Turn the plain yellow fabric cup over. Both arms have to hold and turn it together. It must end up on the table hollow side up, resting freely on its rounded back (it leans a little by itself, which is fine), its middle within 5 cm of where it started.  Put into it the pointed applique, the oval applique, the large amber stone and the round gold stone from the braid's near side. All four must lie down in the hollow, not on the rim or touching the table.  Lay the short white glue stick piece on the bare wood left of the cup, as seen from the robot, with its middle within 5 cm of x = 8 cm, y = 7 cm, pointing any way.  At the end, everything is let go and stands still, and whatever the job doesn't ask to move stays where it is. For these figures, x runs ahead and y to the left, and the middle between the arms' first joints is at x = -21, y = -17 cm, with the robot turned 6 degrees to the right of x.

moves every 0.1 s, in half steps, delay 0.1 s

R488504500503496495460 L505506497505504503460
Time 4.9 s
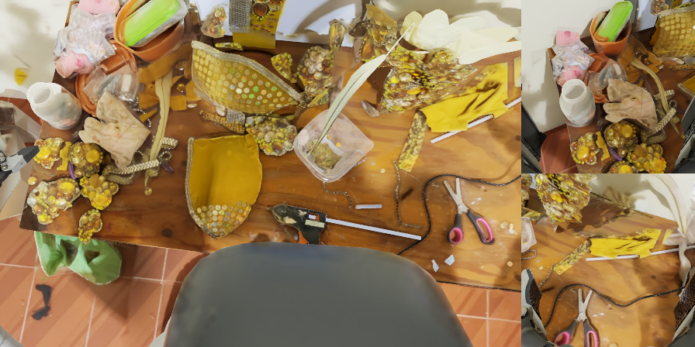C578 R618674284471527592595498530121e586698181 L400671306545526585588500453121e412694198

R476508501507490493460 L511512496507508507460
R444518505515478485460e497488454 L525526491515518515460e454456423
R422528507524470477470e550426372 L538536484525528522460e390392369
R396550502524460469482 L557566470529542535460e375364374
R367560500530446457493e579404405 L580582460537556544468e393378415
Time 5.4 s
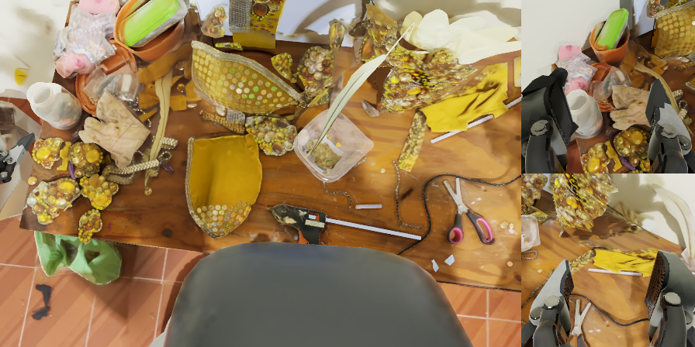C578 R610675285464519591591485539067e586695173 L403672306549520585585512448062e407689189

R333572499539432449500e567430448 L600596448545568552483e413402450
R305580494544422444500e567444480 L620608435553580559494e414406476
R283586488549414439500e583442506 L633618422556590564500e408404498
R272590482550408435500e598442531 L645628410557600570500e408410520
R269592475550404435500e600448560 L651634399557606572500e416422539
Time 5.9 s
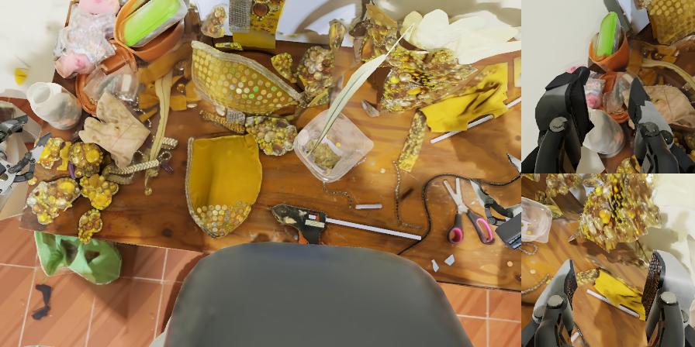C578 R587684291443511582566446553061e599684166 L411681307561514578564549441030e393675182

R289588473545410438500e590462584 L646636393555604573500e431440551
R333572482537428450500e566478597 L623626402547592564500e446458556
R374548501533446459500 L587600434538568549500e466476554
R385540509533452461500 L563566467534548538500
R385536509536454464500 L558554476535542534500
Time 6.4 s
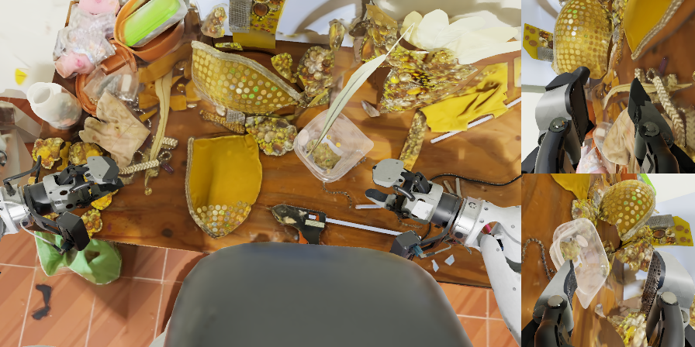C578 R544702288412525540496411546061e614679185 L437706290589529535489589455030e380665192

R392536511533458469500 L558552482530538529500
R396534512527464474500 L558550486525532526500
R411534514521474482500 L556548497520522518500
R421534512514480487500 L558546503515516511500
R429538510509486492500 L553540508512512508500
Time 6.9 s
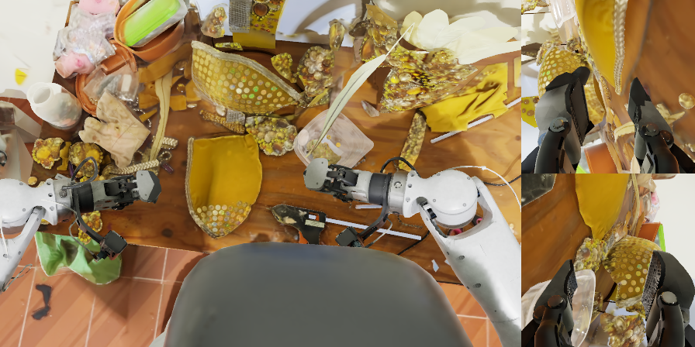C578 R519713290411541520462409517061e609685206 L451720287588544519459590484030e379666201

R433538509507490495500 L545534509509510506500
R442538507505492495500e480504543 L530522508505506503500
R449532508505492497500e488496543 L520512506502502502500
R469524506503494495500 L509506504e494492511
R478514504 L504502501e490486510
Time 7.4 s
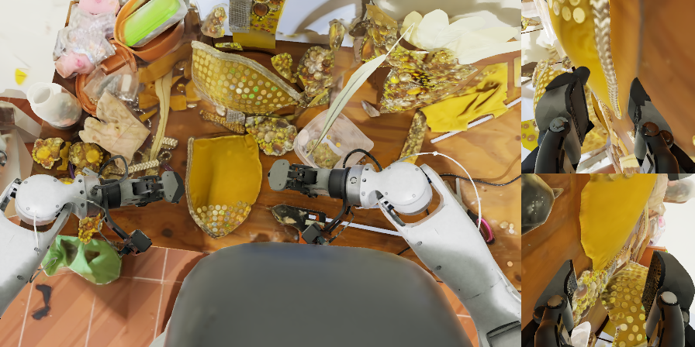C578 R505722292412545514456411508061e603688216 L459727288587547516454589492030e382672206

R491506504
R496504503e505494507
Re507492507
R504502501
hold
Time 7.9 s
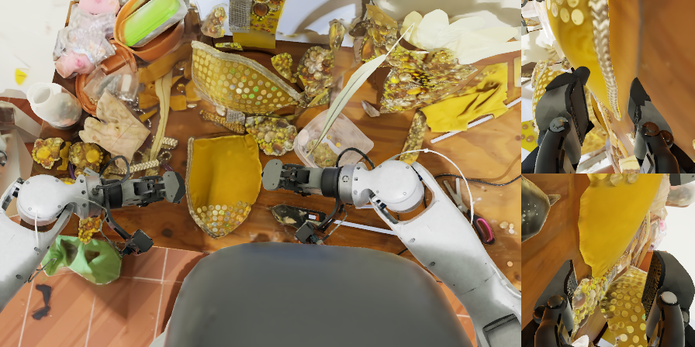C578 R502724292412545514455411508061e602688218 L459727288587547516454588492030e381670207

hold
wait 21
R498500500 L510504500
R496502499 L519508502500496500500
R494504499 L525508501
R490506500500498500500e503492516 L526508499500496500500
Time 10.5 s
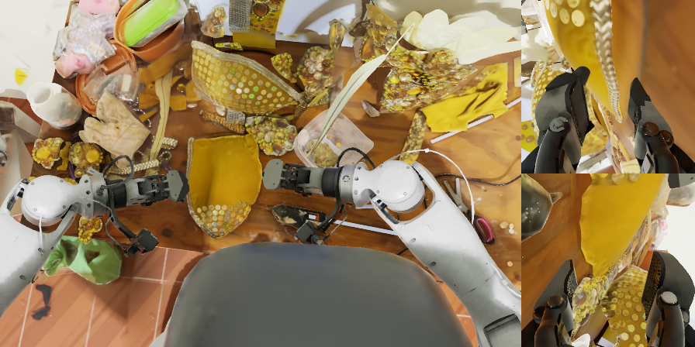C578 R503724293412545514455411508061e602688218 L461728289587547517454588491030e382671207

R488508500e502490520 L515512501
R490510502500496498500 L504514497e496494509
R488510502 L498516500e492490512
R484508503 L498516498
R486508501502498500500 L491516498
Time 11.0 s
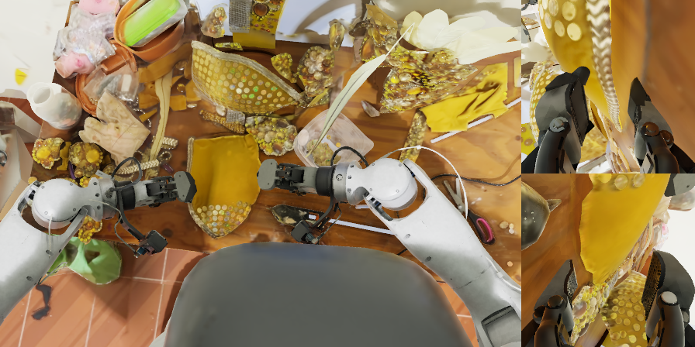C578 R500726293412546512455411507061e602687222 L465730289587546519455589492030e382671208

R488508500e499494516 L485518497
R492506502500498500500e503490516 L483520495
R498504500 L482518491
R490502502 L486516493e491488504
R478502500 L491514494e491488506
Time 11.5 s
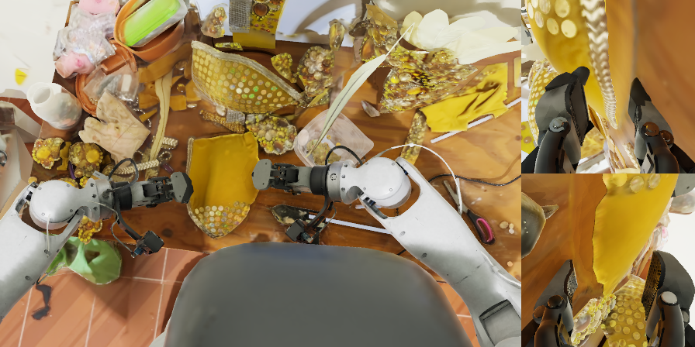C578 R497727293412546512455411506061e601686224 L462731289587545519455589492031e382671208

R474502503 L495512495
R476500503 L497510496
R482500502e495496515 L497510496
R486500501e499492515 L497510496
R494500501 L497510496
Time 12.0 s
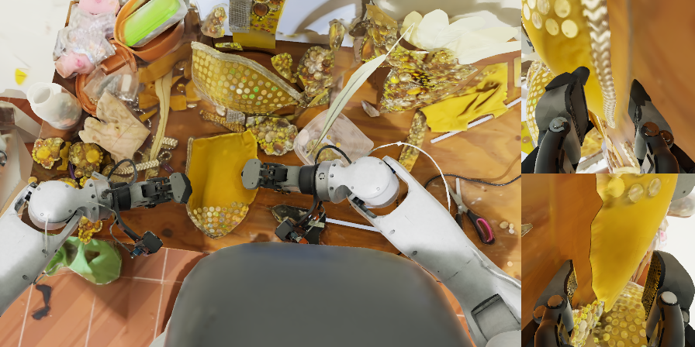C578 R492727294412545511455411506061e599687226 L462732289587546519455589492031e381670209

L497510495
L495510495
L495510497
L497510496
L497510496
L497510496
L497510496
L499506496498500500515
L501502496498500498515
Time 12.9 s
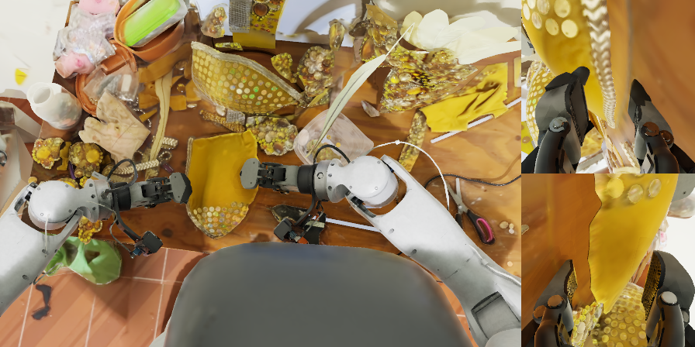C578 R492727294412546511455411506061e599686227 L462732289587546519455589492033e381670209

L505494497497498496509
L507490496497498496500
L514488497498500490500
L515488501501500485500
L511494502502500487500
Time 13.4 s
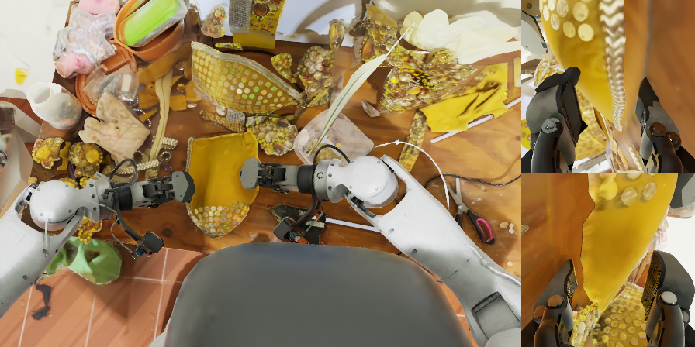C578 R492727294412546511455411506061e599686227 L464729289589540519460591491044e381670209

L508498500502500489500
L506500501501500494500
hold
hold
hold
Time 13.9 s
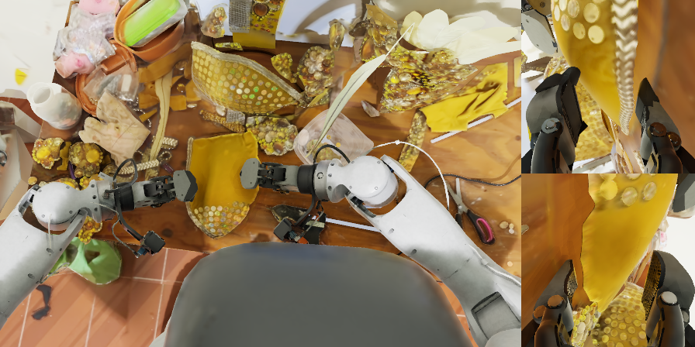C578 R492727294412546511455411506061e599686227 L466728289592535520466594493044e383672209

R500500500500500500494 L500502498498500500494
R500500500500500500494 L500502498500500500494
R500500500500500500488 L500500500500500500488
R500500500500500500488 L500500500500500500488
R500500500500500500488 L500502498500500500488
R500498498500500500488 L500502498500500500488
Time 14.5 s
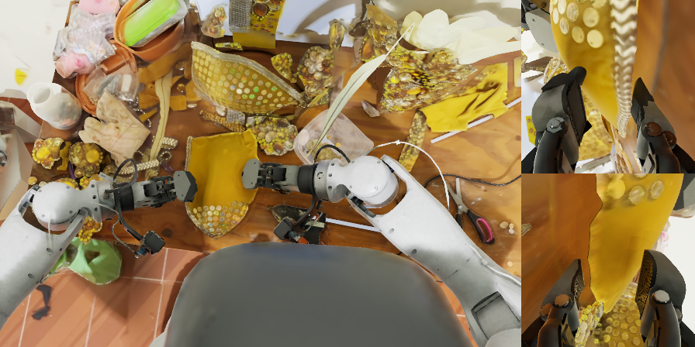C578 R492728294412546511454411506047e599686227 L466728289592535519466594492035e383673209

R498496498500500502488 L500502498500500500494
R498494498500498502488 L500502498498500500494
R497496496500498502488 L500504498498500500494
R495496497500500500488 L500504498500500500504
R497496496500500500488
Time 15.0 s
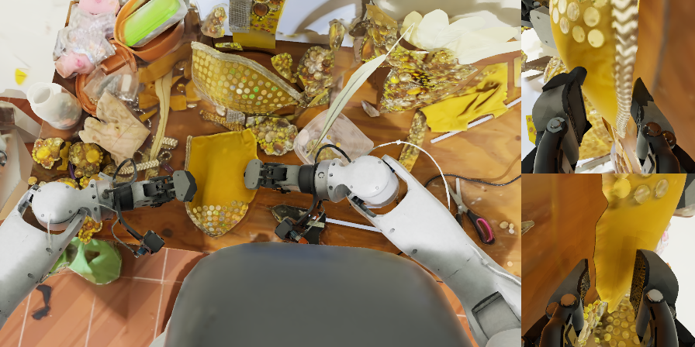C578 R492728294412546512454411506037e599686227 L466728289592534520467594492035e383673209

R498496498500498502494
R498498498500498502494
R498500498500500500494
R495492497494500501504 L502494498494500499500
R495486497489500504500 L502486498489500496500
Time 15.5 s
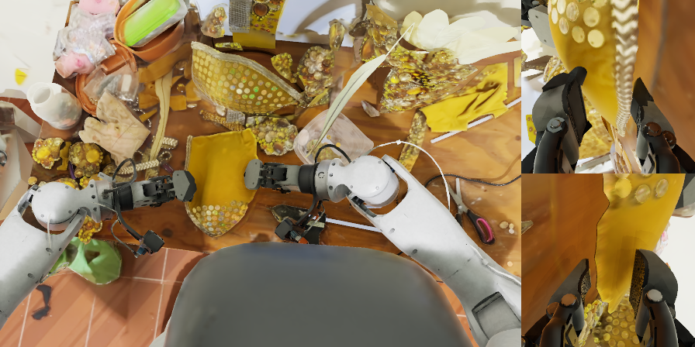C578 R492728294412546511454411507036e599686228 L465728289592534520467594491035e383672209

R491470498477502509500 L500470498480500492500
R489462496467504511500 L497458496469500488500
R485452495458504513500 L498446498460500482500
R485448495448506514504 L498438498451498479500
R483450495444510515500 L496438501447494478500
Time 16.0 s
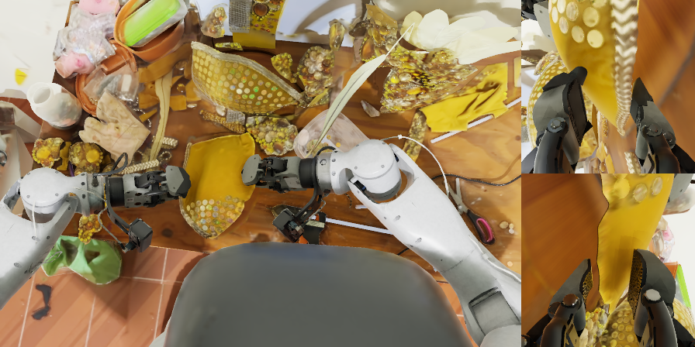C578 R491719293409540501463414535032e597687229 L464720288595529511477589462034e382671211

R482458493442512516504 L496440503447492478500
R484466491440514514500 L496448503445490480504
R486472491441514512504 L496452503445490480500
R485476489441516512500e482518483 L496458503445488482504
R485480489441518510504e507500493 L497466505446484484500
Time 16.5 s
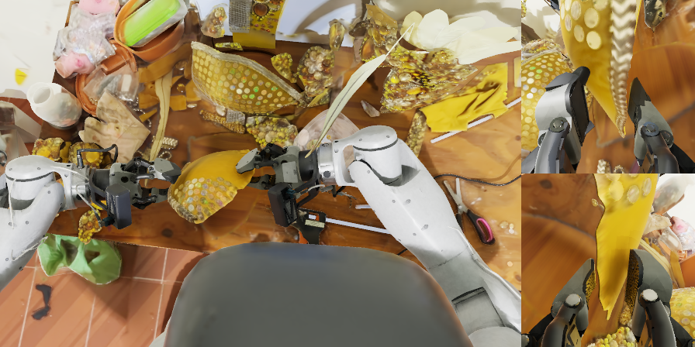C578 R487707292404527496481443580027e591691228 L463707288598516508497558419030e380669212

R489488486442518505500 L498472502445484489504
R491494485441518502504 L498478500443484491500e482472491
R493496487441520502500e514498489 L500484502444482493504e477462496
R494500491443520499504e526488497 L500498498440484498500
R498510488444518495500 L501504496441484500504
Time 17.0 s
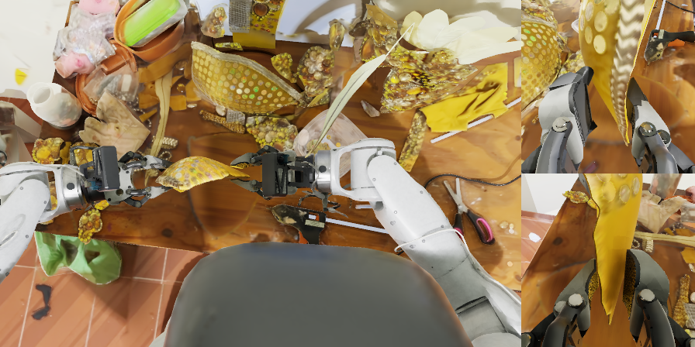C578 R485703291402520503502494600022e593691225 L462701290598513517517507402025e377664210

R498510490444518493504 L500506498443484501500e464426525
R500518492443518491500 L502514498442486503504e465416540
R503520493445518489504 L503524495438488508500
R505526495444518487500 L504526497441488510504
R505528495444518485504 L504528497441488512500
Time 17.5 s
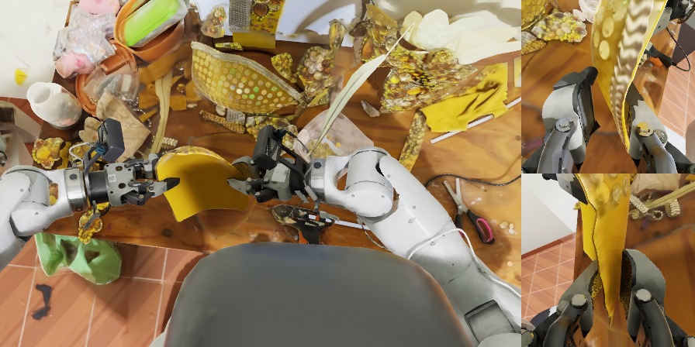C578 R484706289405530508521546586015e595690225 L462704291594526522533454417019e372650215

R505534497444516483500 L504536499442490514504
R504536497444514485504e475510509 L506538501442492514504
R506544501444514483500e470510514 L507542505444492513504
R506546501443512481504 L507544505444494513504
R506552501445510478500 L507550505444496515500
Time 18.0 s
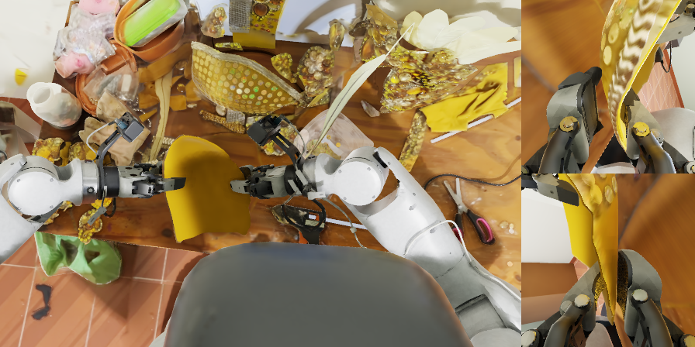C578 R485715288412547500541578547010e591690228 L463716290587549510548423457012e373652222

R507558503445508478500 L507556507446498517500
R507554503454506483504 L509550506454498513504
R507548505464504485500 L509542506463498509500
R505536503475502489500 L507528503476500505500e529534525
R505526503484502493500 L505518503486502503504
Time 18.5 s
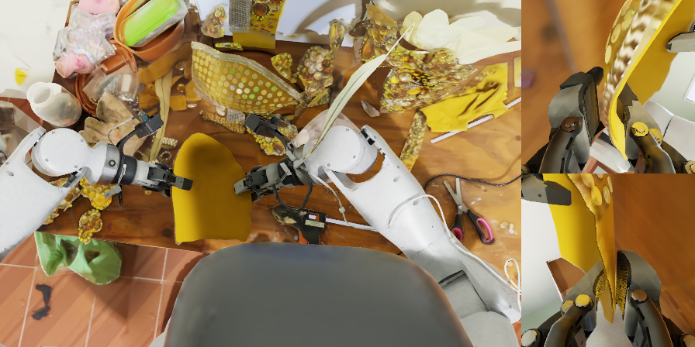C578 R486726287419556483555583511008e584690235 L463729290580559489559419492010e381665230

R503514504493502495500 L505506503494502501500
R502508502 L504498501
R502506502 L504496499
R504506501 L504496497
R504506501 L504496497
R502506502 L504496497
R502506502 L504498499
R502506502 L504498499
R502504502 L504498497
R502504502500500500517 L504498497500500500535
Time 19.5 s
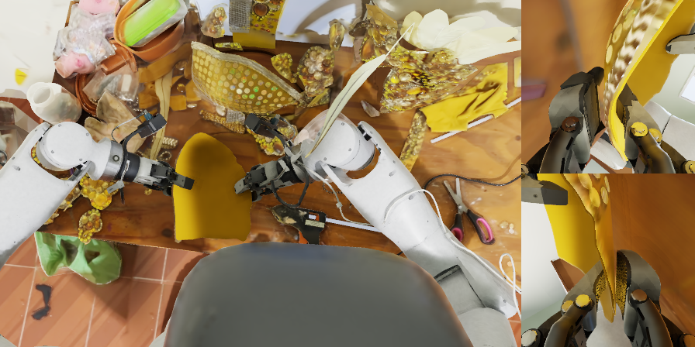C578 R486729287420557480557582505008e583689237 L464731291579560485560420496009e384668232

R500502502500500500517 L504498497500500500535
R502498502500500500512 L500496500500498502524
R504492501 L500490500498498502506
R515484505 L490480502
R526478509e528482509 L477474507
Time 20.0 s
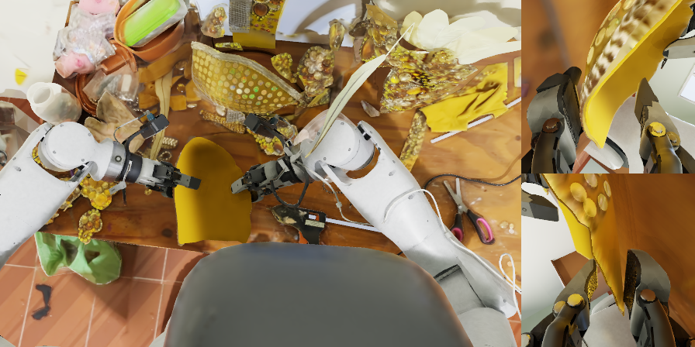C578 R486729287420557479557582506024e583689237 L465730290579560485560420497043e383667232

R541472512e538476509 L455466511501496506500
R552472514 L441464512502492510500
R563470510507492495500 L416464509502480522500
R571470506513484491500 L397464506500470533500
R586470499524470487500 L380468510501462545500
